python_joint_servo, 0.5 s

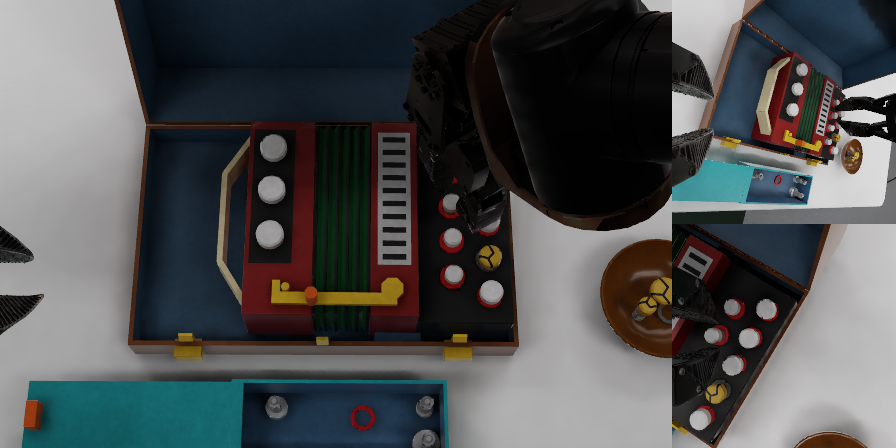R joints -103 -18 128 -87 151 -25 -50, 486 -81 79, 1 0 -100, -84 -54 0, 23. L joints -90 90 -111 -116 49 10 -39, 380 248 155, 23 -70 -68, -95 -32 1, 29. Camera 159 0 861, 36 2 -93, 3 -100 -1
right.servo_j([-1.793, -0.319, 2.226, -1.525, 2.630, -0.432, -0.877])
right.gripper.move(0.023)
left.servo_j([-1.572, 1.570, -1.944, -2.025, 0.848, 0.169, -0.684])
left.gripper.move(0.029)

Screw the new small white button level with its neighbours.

right.servo_j([-1.783, -0.315, 2.225, -1.516, 2.630, -0.436, -0.872])
right.gripper.move(0.004)
left.gripper.move(0.030)
